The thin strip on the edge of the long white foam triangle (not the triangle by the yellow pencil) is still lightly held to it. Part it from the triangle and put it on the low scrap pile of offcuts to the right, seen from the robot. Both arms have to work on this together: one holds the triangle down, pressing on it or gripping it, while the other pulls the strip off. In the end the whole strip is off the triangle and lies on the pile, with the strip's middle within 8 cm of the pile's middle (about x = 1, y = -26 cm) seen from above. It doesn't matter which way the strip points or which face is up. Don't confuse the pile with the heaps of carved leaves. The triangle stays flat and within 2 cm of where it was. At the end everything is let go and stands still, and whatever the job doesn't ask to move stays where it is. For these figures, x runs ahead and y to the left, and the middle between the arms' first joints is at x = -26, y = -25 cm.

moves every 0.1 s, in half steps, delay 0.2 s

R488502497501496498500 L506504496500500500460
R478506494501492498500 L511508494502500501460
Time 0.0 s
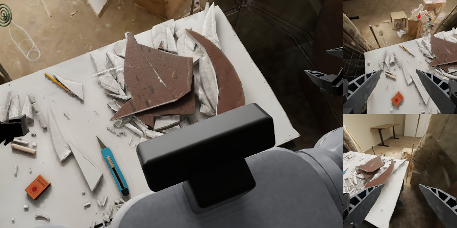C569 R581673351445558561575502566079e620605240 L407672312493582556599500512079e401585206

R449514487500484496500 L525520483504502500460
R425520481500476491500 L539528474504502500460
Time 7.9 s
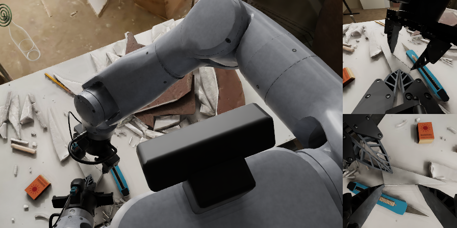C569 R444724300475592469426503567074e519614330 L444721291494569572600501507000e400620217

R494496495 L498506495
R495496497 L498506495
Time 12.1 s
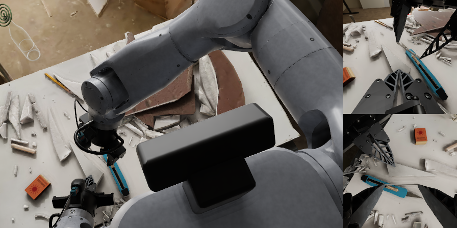C569 R450715304472591471430502571073e528607336 L444719290495570571600501507000e399618216

R587464521502530501500 L479434497
R597472527499532502500 L467428489
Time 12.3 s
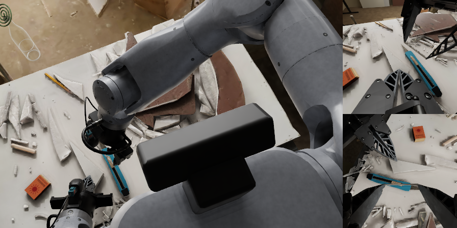C569 R455713305471592473435502576073e534606338 L444716290495570571600500507000e399615215

R599482533499532502500 L461426484
R600502542500532500500 L458438485502498501540
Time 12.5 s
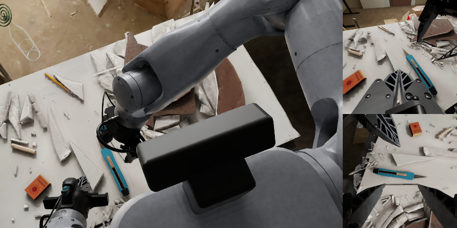C569 R466709307466591477445501584073e547603342 L441707288495570571600500507000e398605213

R599514544500530500500 L461448489502498501540
R585532539500524500500 L471466491501500503540
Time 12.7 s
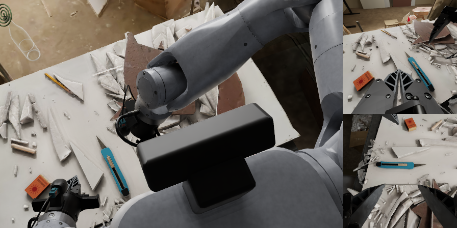C569 R473708310464591481453500588073e556603342 L438702287495570571600500507005e398599211

R572544529498518499500 L480478495501500503540
R552546517499512497500 L491488500500500500534
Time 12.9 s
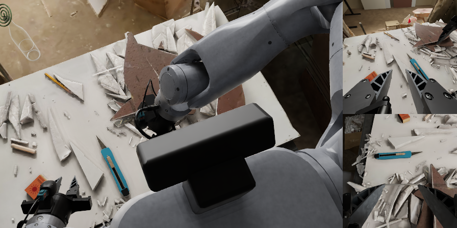C569 R482710315462591485462499592073e565603342 L435698285495570571600500508037e398592210

R536546512501508498500 L495494502500500500519
R520534505 L497498503502500501506
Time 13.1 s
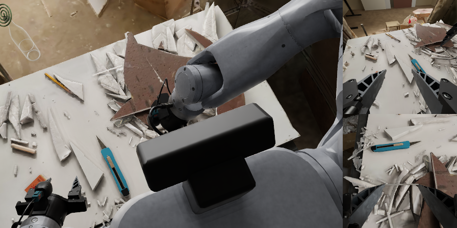C569 R488714317461591486467500594073e571604341 L434696285494570571600500508065e399589209

R514524502 L498498504
R506512501
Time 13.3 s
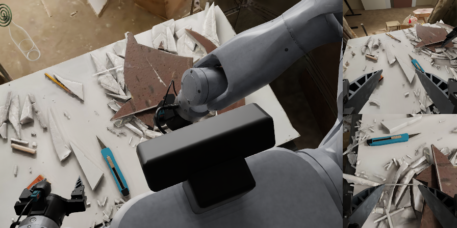C569 R492719318461591488469500595073e572606340 L434696285494569572600500508077e399589209

R504506500
hold
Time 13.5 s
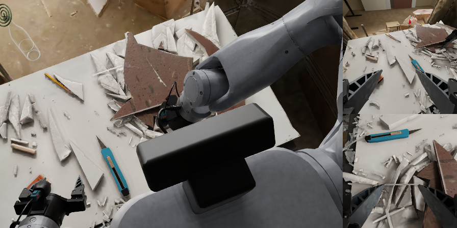C569 R492720319461591488469500595073e572607340 L434696285494569572600500508077e399589209

hold
hold
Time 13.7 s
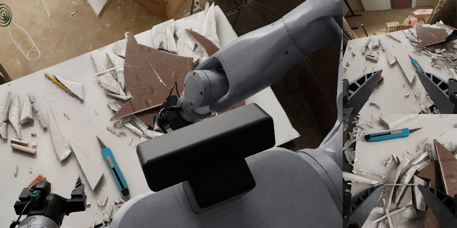C569 R492720319461591488469500595073e572607340 L434696285494569572600500508077e399589209

R502502501500500500514
R502502501500500500506
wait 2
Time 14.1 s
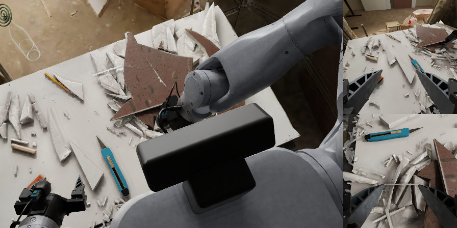C569 R492720319461591488469500595076e572607340 L434696285494569572600500508077e399589209

hold
hold
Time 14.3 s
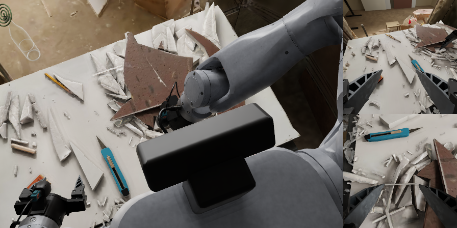C569 R492720319461591488469500595078e572607340 L434696285494569572600500508077e399589209

R500492500
R500482500
R502456501
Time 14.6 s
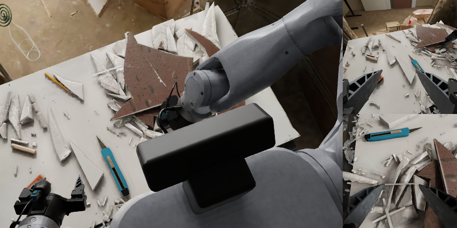C569 R493720319461591488469500595078e573607340 L434696285494569572600500508077e399589209

R501438503
R512418512
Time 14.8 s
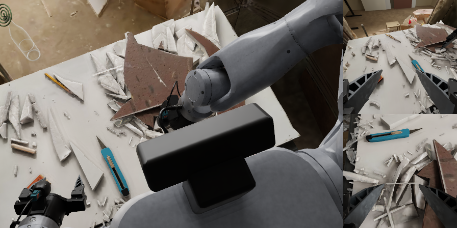C569 R493718318462591487469500595078e574606340 L434696285494569572600501508077e399589209

R527408517
R537416524
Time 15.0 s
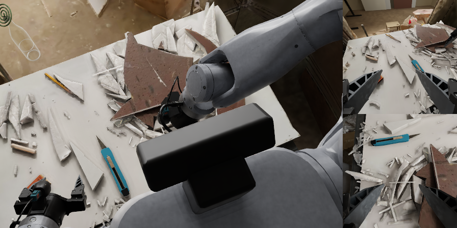C569 R494711318462591487469501595078e577602339 L434696285494569572600501508077e399589209

R542430524
R531454519
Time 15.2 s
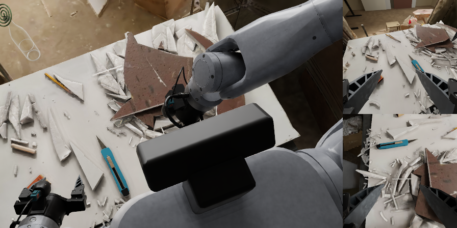C569 R498701320462591487468501595078e585595337 L434696285494569572600501508077e399589209

R519470516
R510486507
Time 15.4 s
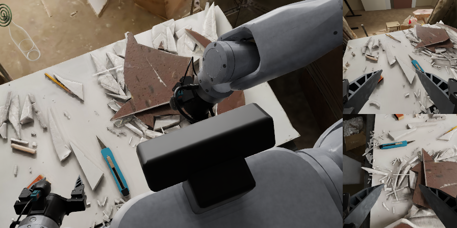C569 R501697321461591487469500595078e589592334 L434696285494569572600501508077e399589209

R503494503
hold
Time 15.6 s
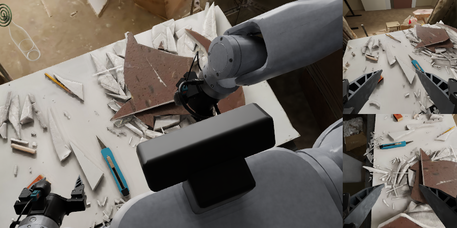C569 R503694322461591487469500595078e592591333 L434696285494569572600501508077e399589209

hold
hold
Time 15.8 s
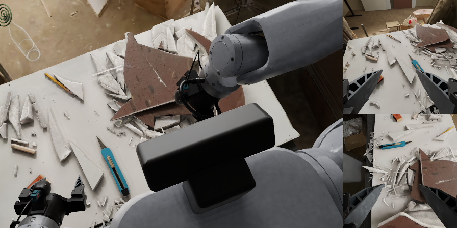C569 R503694323461591488469500595078e592590333 L434696285494569572600501508077e399589209

hold
hold
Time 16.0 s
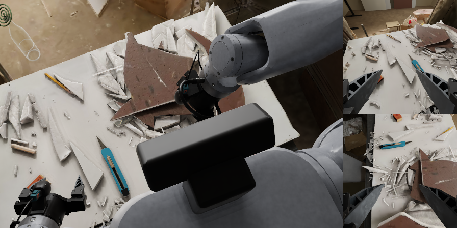C569 R503694323461591488469500595078e592590333 L434696285494569572600501508077e399589209

hold
hold
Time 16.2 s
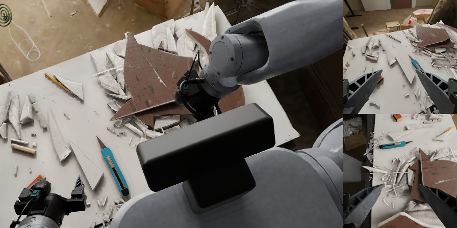C569 R503694323461591488469500595078e592590333 L434696285494569572600501508077e399589209

hold
hold
